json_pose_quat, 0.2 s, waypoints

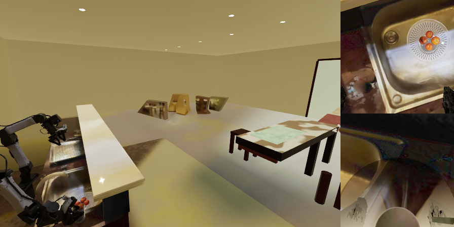R 517 -249 64, 73 56 -39, 60 -80 -2, 61. L 278 270 305, 47 -3 -88, -4 -100 1, 94. Camera 849 -1144 848, 23 94 -24, 97 -24 0
{"right": {"position": [0.517, -0.249, 0.064], "rotation": [0.182, -0.793, -0.260, -0.520], "gripper": 0.061}, "left": {"position": [0.278, 0.270, 0.305], "rotation": [0.010, 0.970, -0.016, 0.244], "gripper": 0.094}}

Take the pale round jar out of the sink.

{"right": {"position": [0.514, -0.257, 0.095], "rotation": [0.179, -0.792, -0.260, -0.524], "gripper": 0.056}}
